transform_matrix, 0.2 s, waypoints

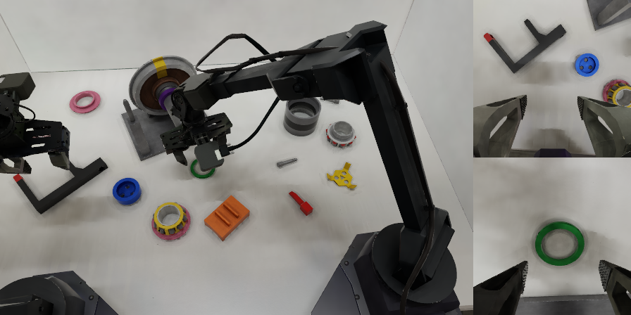R 343 21 59, 0 0 -100, -25 97 0, 67. L 259 293 204, 16 1 -99, -2 -100 -1, 62. Camera -119 -3 715, 56 -8 -83, -15 -99 -1
right matrix: -0.967 -0.254 -0.002 0.343 -0.254 0.967 0.001 0.021 0.001 0.002 -1.000 0.059; gripper: 0.067
left matrix: 0.987 -0.016 0.157 0.259 -0.018 -1.000 0.006 0.293 0.157 -0.009 -0.988 0.204; gripper: 0.062

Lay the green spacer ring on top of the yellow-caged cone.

right matrix: -0.967 -0.254 0.002 0.343 -0.254 0.967 0.001 0.020 -0.002 0.001 -1.000 0.047; gripper: 0.068
left matrix: 0.988 -0.017 0.156 0.259 -0.019 -1.000 0.006 0.293 0.156 -0.009 -0.988 0.203; gripper: 0.063
